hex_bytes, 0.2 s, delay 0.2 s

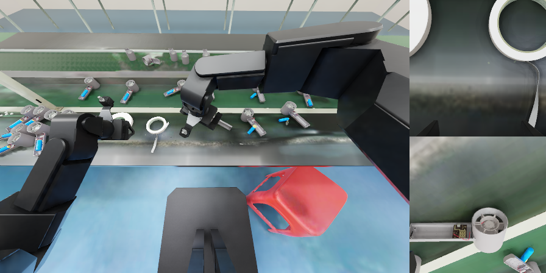R -8 372 286, 8 96 29, -86 -8 51, 94. L -315 392 235, 0 90 43, 100 0 1, 57. Base. Camera 511, 1 88 48, 100 -1 0

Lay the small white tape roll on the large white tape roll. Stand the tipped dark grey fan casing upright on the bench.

8008008008008008000D28008008008008008006D787C7DF800
